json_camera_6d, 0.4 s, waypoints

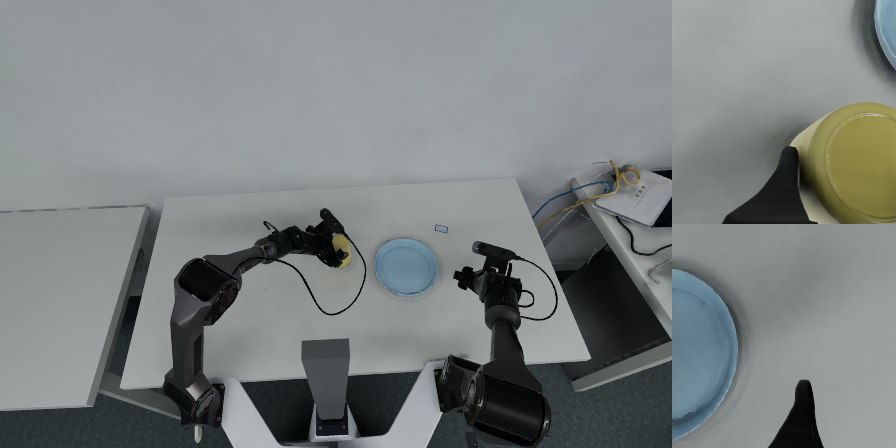R 360 145 938, 20 10 98, 93 29 -22, 59. L 4 67 1069, 53 12 84, 58 68 -46, 63. Camera 998, -2 -55 -83
{"right": {"position": [0.360, 0.145, 0.938], "rotation": [0.302, -0.953, 0.036, 0.933, 0.288, -0.218], "gripper": 0.059}, "left": {"position": [0.004, 0.067, 1.069], "rotation": [0.625, -0.725, -0.288, 0.575, 0.678, -0.457], "gripper": 0.063}}

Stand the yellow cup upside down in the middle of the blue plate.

{"right": {"position": [0.356, 0.142, 0.937], "rotation": [0.301, -0.953, 0.023, 0.934, 0.290, -0.209], "gripper": 0.060}, "left": {"position": [0.079, 0.050, 1.019], "rotation": [0.617, -0.729, -0.299, 0.575, 0.676, -0.461], "gripper": 0.056}}
